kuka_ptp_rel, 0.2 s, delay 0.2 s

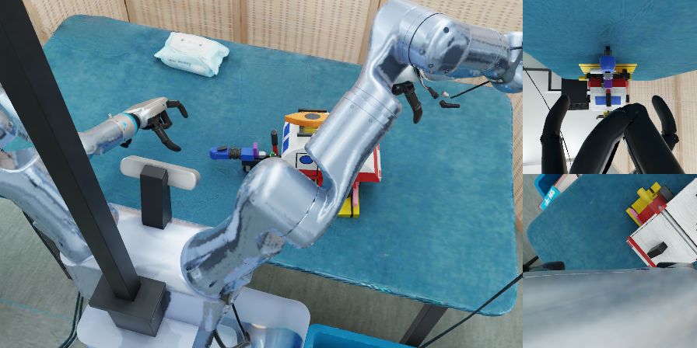R joints 83 -44 -53 -63 -115 77 49, 415 -346 304, -25 -13 -96, 52 82 -25, 95, tips -14 74 136, -24 154 144, -25 80 84, -39 82 69, -57 80 62. L joints -38 -91 -18 -117 28 79 36, 376 115 132, 17 -87 -46, 98 20 0, 94, tips 37 72 135, 54 153 144, 46 80 85, 53 84 62, 67 80 48. Camera -353 -277 1058, 57 15 -80, 27 -96 1

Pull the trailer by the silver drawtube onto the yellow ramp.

R: PTP_REL {A1 -0.70, A2 -0.69, A3 0.20, A4 0.97, A5 0.32, A6 0.19, A7 0.06}
R: GRIP(101.9)
L: PTP_REL {A1 0.87, A2 0.66, A3 -0.52, A4 -0.59, A5 0.20, A6 -0.67, A7 0.58}
L: GRIP(102.0)
